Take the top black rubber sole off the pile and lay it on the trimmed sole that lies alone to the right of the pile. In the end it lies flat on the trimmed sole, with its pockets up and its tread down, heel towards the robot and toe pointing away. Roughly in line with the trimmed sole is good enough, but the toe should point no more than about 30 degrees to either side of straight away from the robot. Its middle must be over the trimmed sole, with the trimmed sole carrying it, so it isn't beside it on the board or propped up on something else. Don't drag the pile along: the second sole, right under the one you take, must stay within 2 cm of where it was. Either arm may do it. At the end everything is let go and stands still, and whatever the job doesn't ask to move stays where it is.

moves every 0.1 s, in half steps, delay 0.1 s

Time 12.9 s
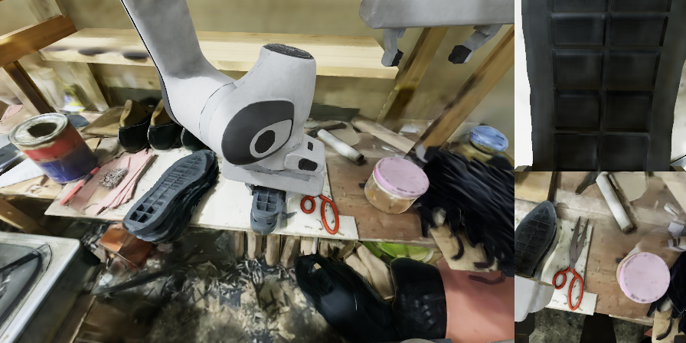C547 R555529327501600502600499507078e560445210 L507599324494600494597504478055e466453281

L496518493
L496520495
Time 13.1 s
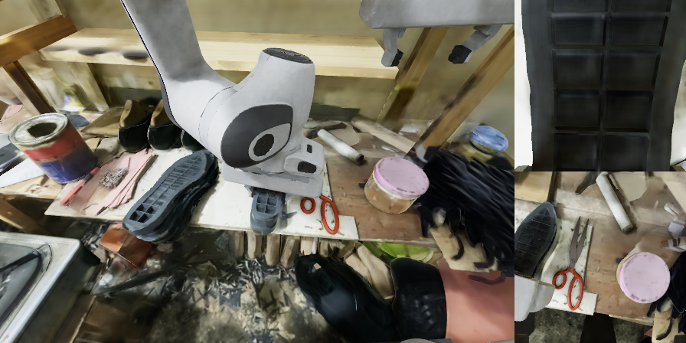C547 R555529327501600502600499507078e560445210 L506600324494600494597504478055e467454282

L499520496
L499518496
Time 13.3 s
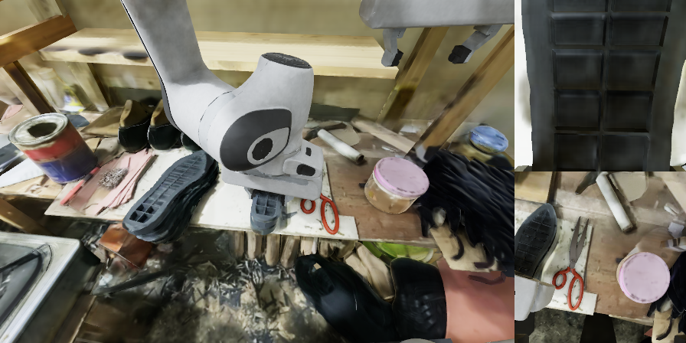C547 R555529327501600502600499507078e560445210 L506601323494600494597504478055e467454283

L499518498
L500500500
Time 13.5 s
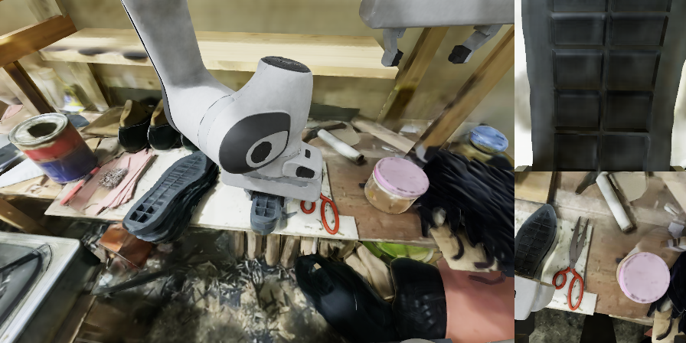C547 R555529327501600502600499507078e560445210 L506602323494600494597504478055e468455283

hold
hold
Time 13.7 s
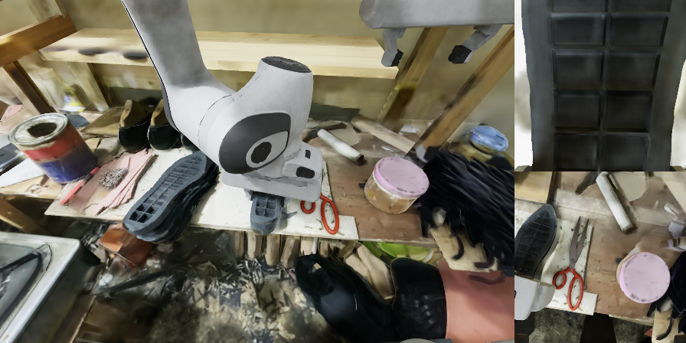C547 R555529327501600502600499507078e560445210 L506602323494600494597505478055e468455283

hold
L500500500500500500523
L500500500500500500523
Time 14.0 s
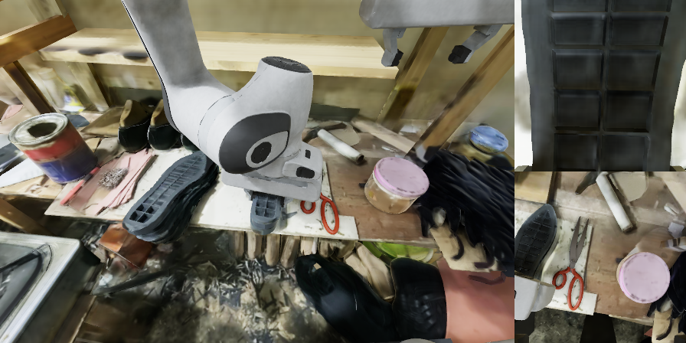C547 R555529327501600502600499507078e560445210 L506602323494600494597505478055e468455283

L500500500500500500522
hold
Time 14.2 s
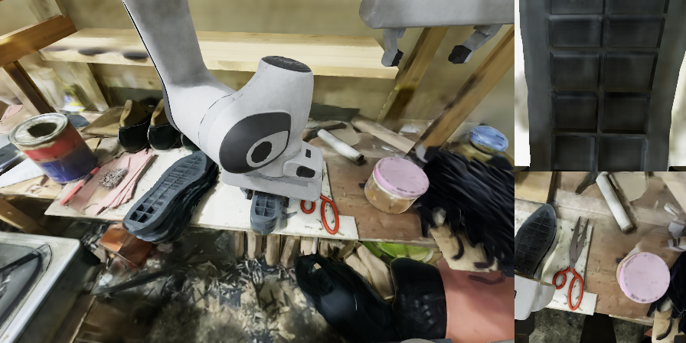C547 R555529327501600502600499507078e560445210 L506602324494600494597504478077e468455283

hold
hold
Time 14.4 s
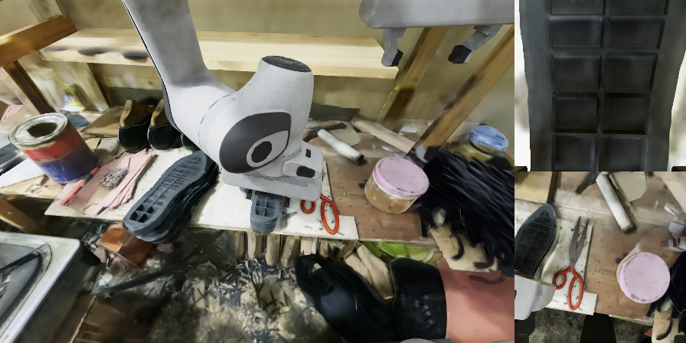C547 R555529327501600502600499507078e560445210 L506602324494600494597504478077e468455283

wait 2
L499488498
L499474498
L500450500
L502426501
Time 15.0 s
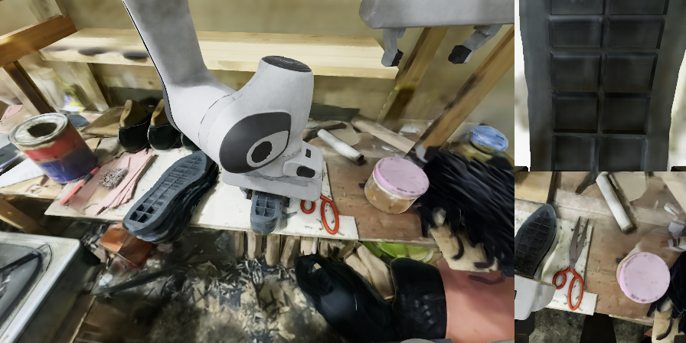C547 R555529327501600502600499507078e560445210 L506602324494600494597504477077e468454283

L503398503
L501380504
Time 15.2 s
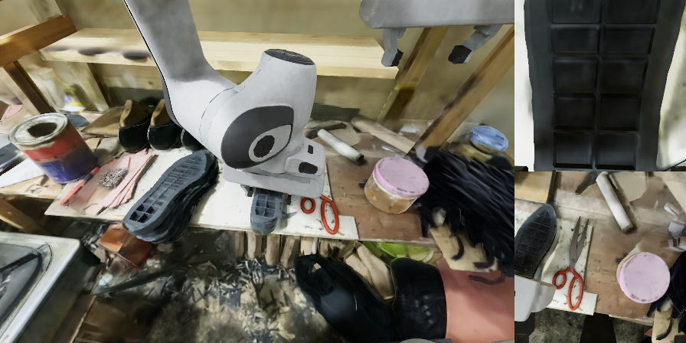C547 R555529327501600502600499507078e560445210 L507597324494600494597505478077e466452280

L498382501
L495392497
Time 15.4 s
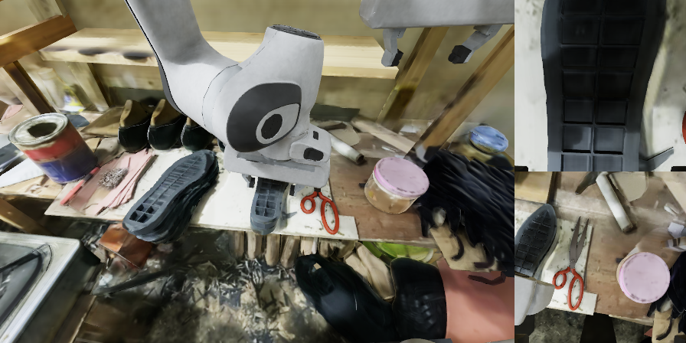C547 R555529327501600502600499507078e560445210 L508591326494600494598505478077e464449276

L491424490
L490454486
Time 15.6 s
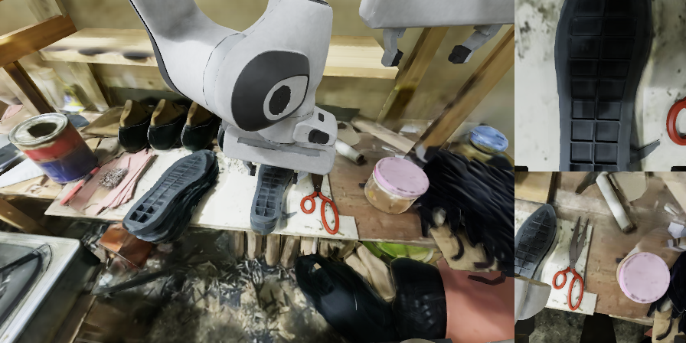C547 R555529327501600502600499507078e560445210 L509584327493600495598505478077e462446271

L489478482
L488490480
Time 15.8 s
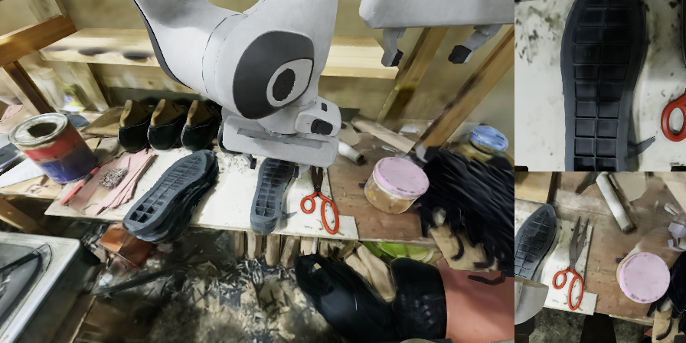C547 R555529327501600502600499507078e560445210 L509581327493600496597506478077e461445268

L488492480
L489490484
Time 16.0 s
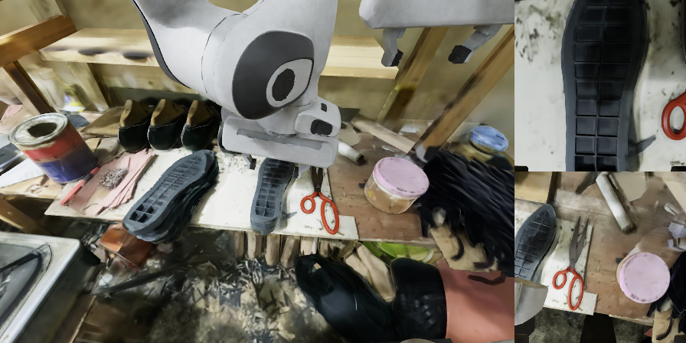C547 R555529327501600502600499507078e560445210 L509581327493600496597506478077e461445268

L490488486
L492486492
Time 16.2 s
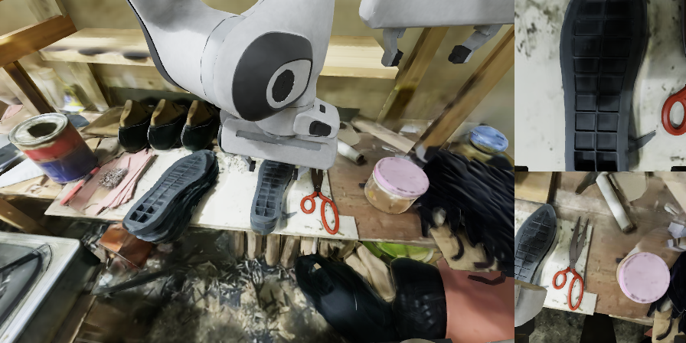C547 R555529327501600502600499507078e560445210 L508581326494600494597505478077e461445268

L495488495
L499492496
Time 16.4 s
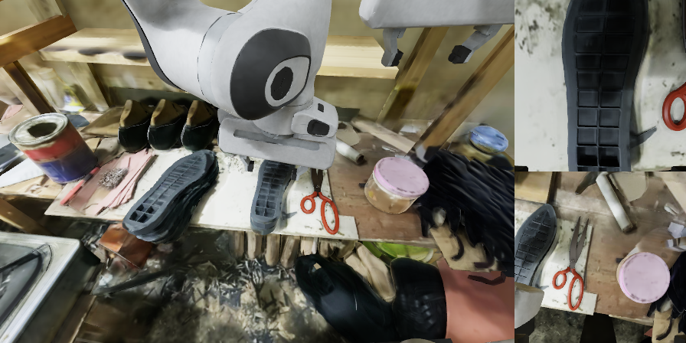C547 R555529327501600502600499507078e560445210 L507580325494600494597504478077e460444266

hold
hold
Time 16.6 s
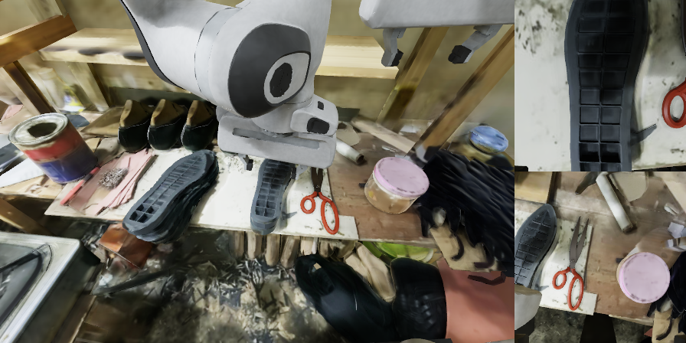C547 R555529327501600502600499507078e560445210 L507579325494600494597505478077e460444265

L502504501
L501504502
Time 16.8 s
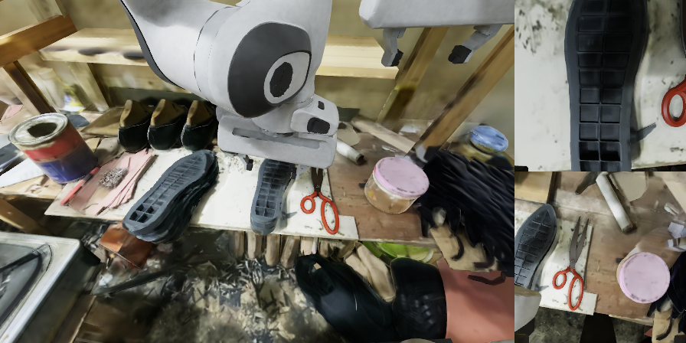C547 R555529327501600502600499507078e560445210 L507579324494600494597505477077e460444265

L502504501
L502504501
L502504501
L502504501
L502504501
L501504502
L501504502
L502504501
L502504501
L502504501
L503504503
L503504503
L503502503
L503500503
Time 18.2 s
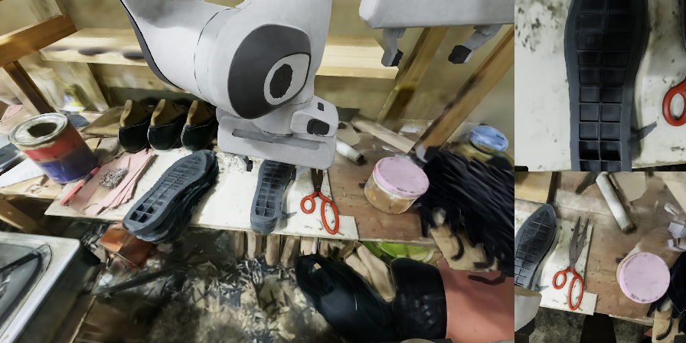C547 R555529327501600502600499507078e560445210 L507579324494600494597505477077e460444265

L504500505
L504500505
L504500505
L501500504
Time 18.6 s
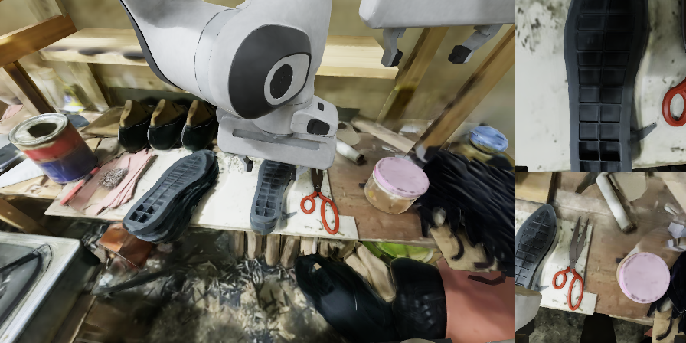C547 R555529327501600502600499507078e560445210 L507579324494600494597505477077e460444265

hold
hold
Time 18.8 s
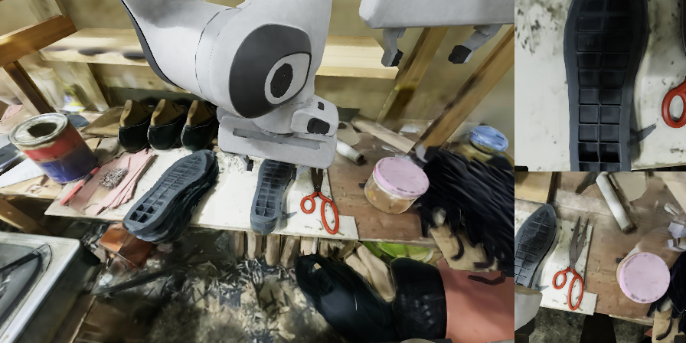C547 R555529327501600502600499507078e560445210 L507579325494600494597504478077e460444266

hold
hold
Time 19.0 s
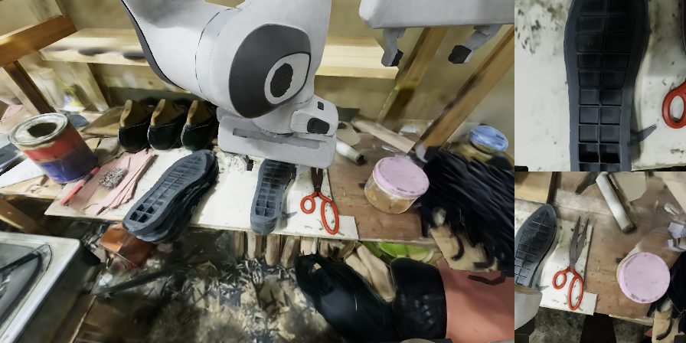C547 R555529327501600502600499507078e560445210 L507579325494600494597504478077e460444266

hold
hold
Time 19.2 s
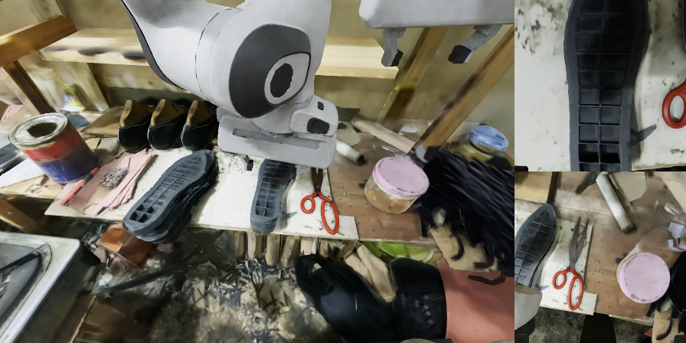C547 R555529327501600502600499507078e560445210 L507579325494600494597504478077e460444266

hold
hold
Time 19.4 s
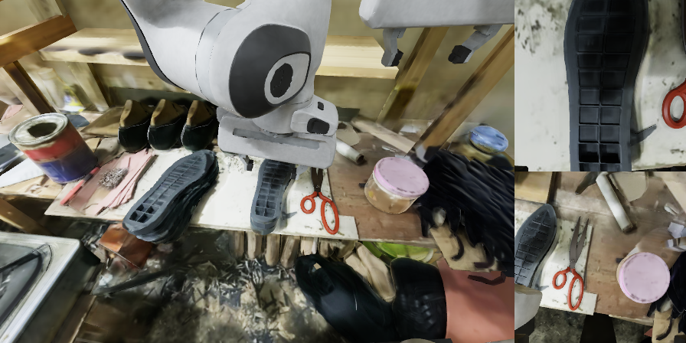C547 R555529327501600502600499507078e560445210 L507579325494600494597504478077e460444266

done
